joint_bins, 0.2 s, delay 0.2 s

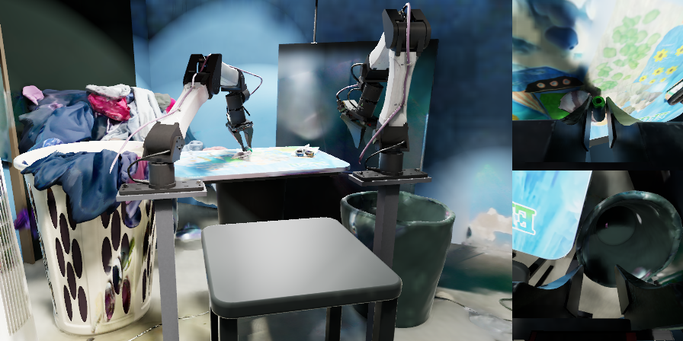R joints -12 78 47 -42 -13 -34, 247 -347 68, 33 15 -93, 40 -92 -1, 48. L joints -29 148 136 -67 8 -34, 425 21 33, 9 -21 -97, 5 -98 22, 20. Camera -937 274 286, 95 -20 -24, -21 -98 0

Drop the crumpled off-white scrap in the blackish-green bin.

128 128 128 128 128 128 142 128 131 129 129 128 128 0
